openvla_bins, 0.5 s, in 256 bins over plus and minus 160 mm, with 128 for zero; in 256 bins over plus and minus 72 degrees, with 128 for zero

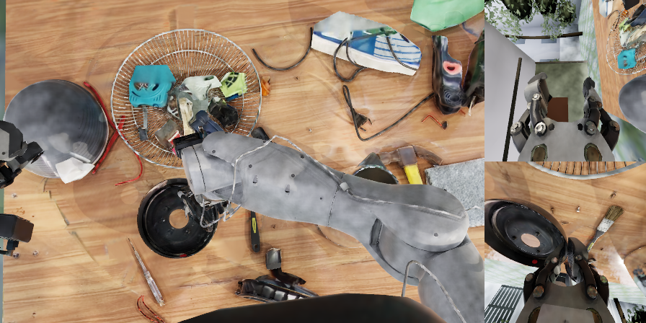R -58 84 996, -9 31 95, 94 -29 18, 4. L -335 -31 748, 72 -67 20, 0 28 96, 64. Camera 1056, 0 -28 -96

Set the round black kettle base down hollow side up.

127 135 150 128 128 128 1 128 128 128 128 128 128 139
